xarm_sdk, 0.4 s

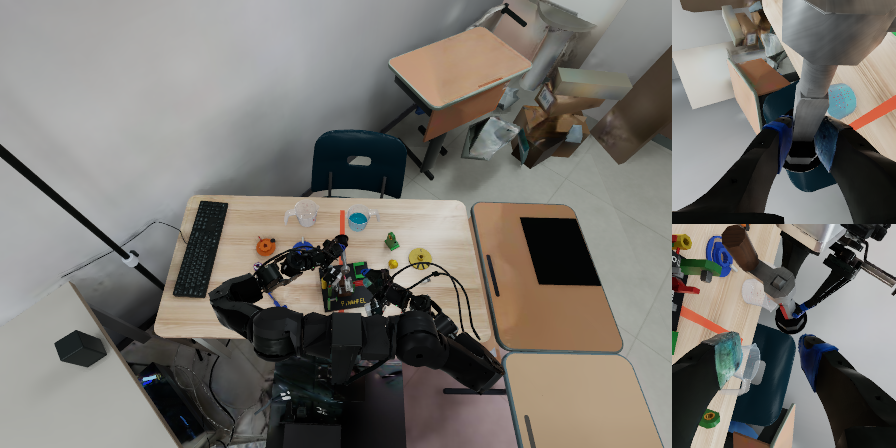R 226 -62 262, 57 75 -34, 28 21 94, 37. L 328 6 234, 50 -72 -48, -22 43 -88, 14. Camera -172 31 1268, 50 0 -87, 3 -100 2
right.set_servo_cartesian([225.9, -61.9, 262.4, 110.0, -4.8, 140.8])
right.set_gripper_position(343)
left.set_servo_cartesian([328.1, 6.0, 233.8, -118.8, 3.4, -146.8])
left.set_gripper_position(130)

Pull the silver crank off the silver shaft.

right.set_servo_cartesian([226.0, -51.8, 265.7, 110.4, 1.2, 146.2])
right.set_gripper_position(350)
left.set_servo_cartesian([328.0, 6.0, 233.7, -118.7, 3.3, -146.8])
left.set_gripper_position(0)
